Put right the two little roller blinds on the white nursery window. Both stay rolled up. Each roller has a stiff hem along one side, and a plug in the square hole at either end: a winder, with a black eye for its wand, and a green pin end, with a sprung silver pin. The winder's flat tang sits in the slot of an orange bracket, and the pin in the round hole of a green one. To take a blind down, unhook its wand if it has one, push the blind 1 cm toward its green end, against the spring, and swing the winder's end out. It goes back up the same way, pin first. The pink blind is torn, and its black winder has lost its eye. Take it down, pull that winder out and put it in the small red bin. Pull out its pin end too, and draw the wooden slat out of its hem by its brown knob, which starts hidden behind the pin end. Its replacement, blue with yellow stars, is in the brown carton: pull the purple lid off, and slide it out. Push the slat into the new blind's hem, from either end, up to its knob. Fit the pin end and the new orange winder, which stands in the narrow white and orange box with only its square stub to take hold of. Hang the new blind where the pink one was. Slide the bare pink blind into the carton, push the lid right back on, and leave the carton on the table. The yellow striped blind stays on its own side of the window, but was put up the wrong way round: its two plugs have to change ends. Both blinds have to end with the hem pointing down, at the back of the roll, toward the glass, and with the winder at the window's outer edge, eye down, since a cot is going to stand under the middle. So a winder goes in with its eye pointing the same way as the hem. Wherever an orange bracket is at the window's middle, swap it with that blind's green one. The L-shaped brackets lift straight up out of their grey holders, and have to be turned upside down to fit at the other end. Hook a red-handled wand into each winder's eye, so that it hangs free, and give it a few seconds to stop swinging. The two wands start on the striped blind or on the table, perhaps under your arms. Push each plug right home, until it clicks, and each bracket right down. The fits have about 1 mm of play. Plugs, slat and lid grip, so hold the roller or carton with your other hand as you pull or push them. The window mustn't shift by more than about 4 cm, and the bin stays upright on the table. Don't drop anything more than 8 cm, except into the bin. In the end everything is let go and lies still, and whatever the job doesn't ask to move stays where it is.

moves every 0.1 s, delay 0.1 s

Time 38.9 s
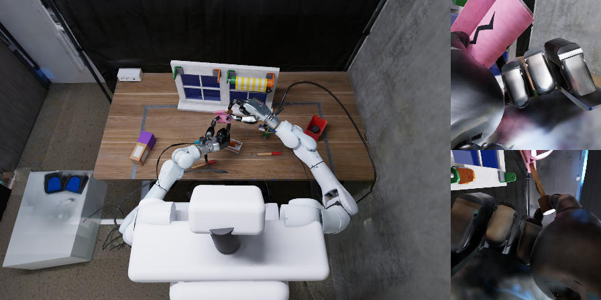C563 R499739419411543512518561423016e603753317 L491773431529458586589545492040e405769302

R511474483
R511475483
R511475484
R512476484
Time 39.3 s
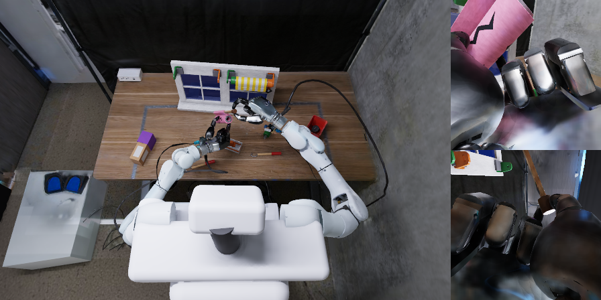C563 R503728412410542512518561423016e609748312 L491773431529458586589545492040e405769302

R512476484
R512477484
R512477484
R516492495505503493490 L489501499505498508490
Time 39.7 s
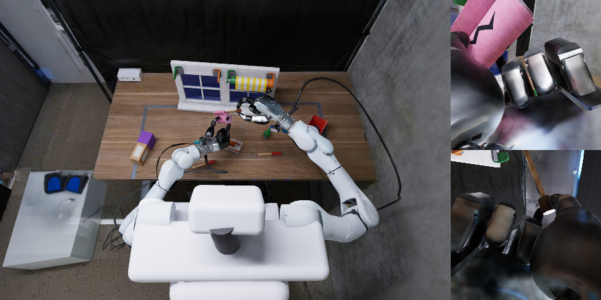C563 R507718405410542512518561423015e614742306 L491773431529458586589545492040e405768301

R520507505510506486490 L478504497510496516490
R520529518513507480490 L477501496510496516490
R517543527514507477490 L482498495508497513490
R519551532512506477490 L485496496507498511490
